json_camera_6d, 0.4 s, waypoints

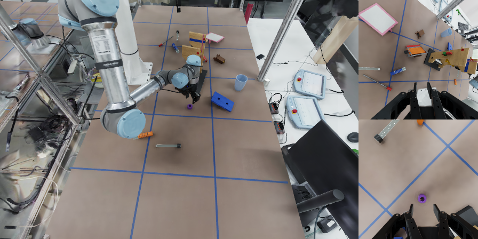R 75 -131 1222, 0 58 81, -65 -62 44, 60. L -3 -817 1387, 6 88 47, 12 46 -88, 33. Camera 1008, 0 -58 -82
{"right": {"position": [0.075, -0.131, 1.222], "rotation": [-0.757, 0.530, -0.381, -0.653, -0.619, 0.437], "gripper": 0.060}, "left": {"position": [-0.003, -0.817, 1.387], "rotation": [0.990, -0.112, 0.080, 0.123, 0.461, -0.879], "gripper": 0.033}}

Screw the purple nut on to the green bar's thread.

{"right": {"position": [0.075, -0.091, 1.280], "rotation": [-0.739, 0.547, -0.393, -0.674, -0.604, 0.426], "gripper": 0.060}, "left": {"position": [-0.004, -0.817, 1.387], "rotation": [0.991, -0.111, 0.080, 0.123, 0.461, -0.879], "gripper": 0.032}}
